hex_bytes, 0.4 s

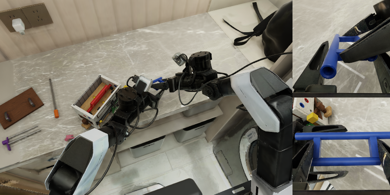R 48 597 426, -86 43 27, 49 57 67, 87. L 36 599 415, 57 20 80, 82 -1 -58, 60. Camera 675, 0 85 52, 100 0 0

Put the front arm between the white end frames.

8008008008008008008C07FB7FA83480080080072D
